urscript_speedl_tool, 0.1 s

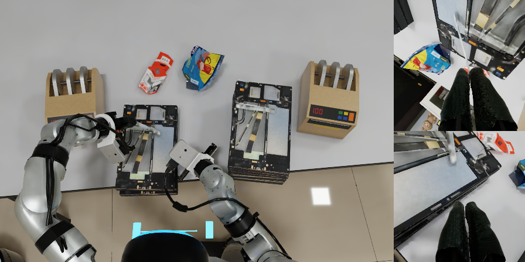R -30 862 328, -49 53 69, 61 -36 71, 0. L -163 812 378, 50 72 48, -83 56 1, 1. Camera 944, 1 92 40, 100 -1 0

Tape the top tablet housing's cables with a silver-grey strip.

speedl(in_tool([0.000, 0.000, 0.000, 0.00, 0.00, 0.00]), a=5) # right
rq_move(255) # right
speedl(in_tool([0.022, 0.116, 0.045, 0.00, 0.00, 0.00]), a=5) # left
rq_move(255) # left
